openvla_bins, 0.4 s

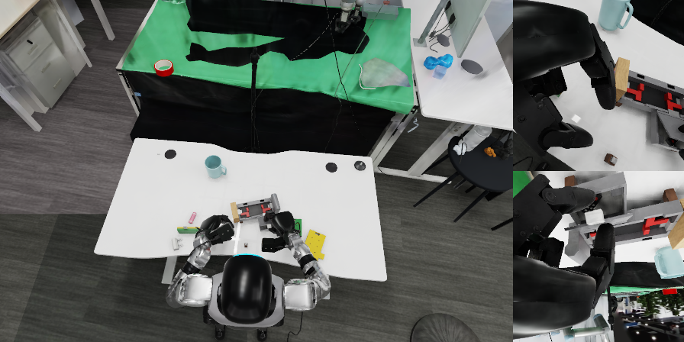R 49 223 1253, -48 25 84, -44 -90 1, 27, tips -9 67 131, -8 104 129, -48 45 63. L -103 244 1189, 60 48 64, -12 84 -53, 35, tips 5 -67 132, 5 -106 131, -40 -46 63. Camera 1255, 2 -51 -86

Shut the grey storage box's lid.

124 135 139 136 124 127 111 128 124 129 128 129 128 128 128 128 128 128 128 128 128 128 102 128 128 128 128 128 128 128 128 128
